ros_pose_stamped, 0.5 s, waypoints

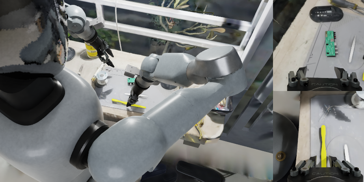R 394 65 19, -14 32 -94, 93 37 -1, 31. L 493 230 123, 30 -36 -88, -76 -65 0, 68. Camera -116 -326 984, 49 33 -80, 57 -82 1
right_pose: {position: {x: 0.3939, y: 0.0653, z: 0.0188}, orientation: {x: -0.555, y: -0.813, z: -0.094, w: 0.147}}
right_gripper: {position: 0.0306}
left_pose: {position: {x: 0.4929, y: 0.2296, z: 0.1234}, orientation: {x: 0.882, y: -0.405, z: 0.218, w: 0.103}}
left_gripper: {position: 0.0678}

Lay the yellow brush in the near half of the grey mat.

right_pose: {position: {x: 0.4051, y: 0.0410, z: 0.0996}, orientation: {x: -0.555, y: -0.813, z: -0.096, w: 0.146}}
right_gripper: {position: 0.0324}
left_pose: {position: {x: 0.4927, y: 0.2298, z: 0.1234}, orientation: {x: 0.882, y: -0.405, z: 0.218, w: 0.103}}
